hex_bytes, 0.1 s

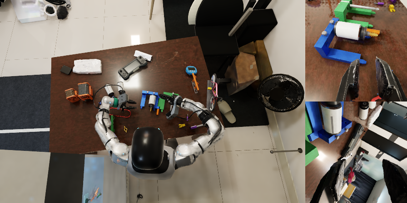R 50 921 330, -78 44 45, -51 -86 -5, 54. L -123 1003 302, 91 41 -2, -2 1 -100, 26. Camera 1078, -1 95 31, 100 1 0

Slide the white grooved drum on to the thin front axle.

7C180A7EA7DB7EE8064F6800800800800800800A9B
